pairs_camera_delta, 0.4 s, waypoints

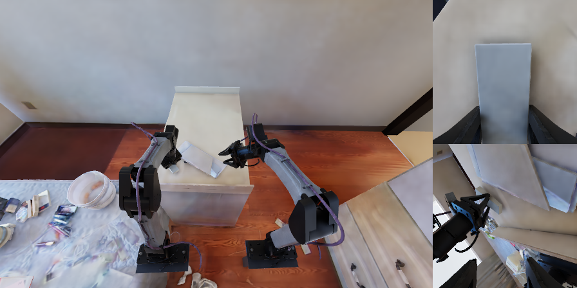R 31 62 728, -80 23 55, 44 85 28, 39. L -239 104 845, -20 50 84, 73 -49 47, 35. Camera 1046, 2 -63 -78

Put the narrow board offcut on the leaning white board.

R: position x=+0 y=+0 z=+0 rotation rx=-0.3 ry=-0.2 rz=+0.2 grip=+1 | L: position x=+19 y=-31 z=-23 rotation rx=+1.6 ry=+0.0 rz=+0.2 grip=-35
